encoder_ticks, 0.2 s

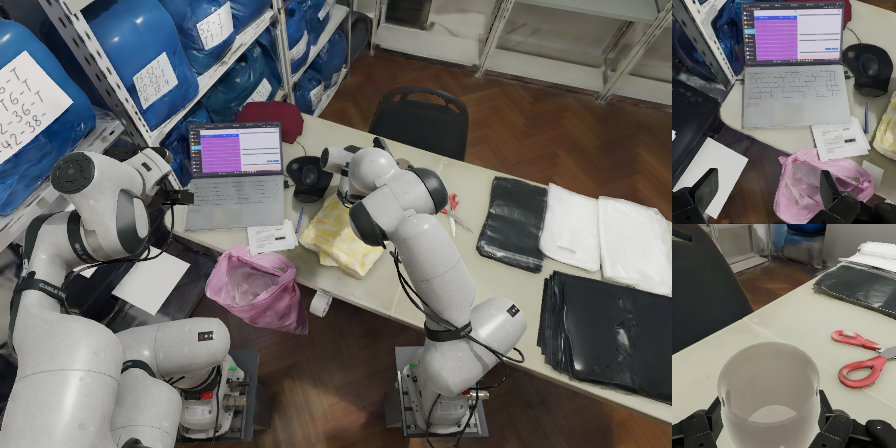R joints 36 54 -21 -88 -50 120 128, 701 -294 79, 24 -82 -51, -96 -29 1, 75. L joints 9 -63 3 -162 -3 126 11, 349 373 407, 46 0 -89, -1 -100 -1, 89. Camera -177 -19 1164, 52 -2 -86, -2 -100 1
2452,2664,1807,1051,1475,3419,3506,75,2146,1335,2079,203,2015,3485,2179,89

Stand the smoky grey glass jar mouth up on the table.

2457,2686,1805,1070,1467,3423,3517,35,2146,1335,2079,203,2015,3485,2179,89
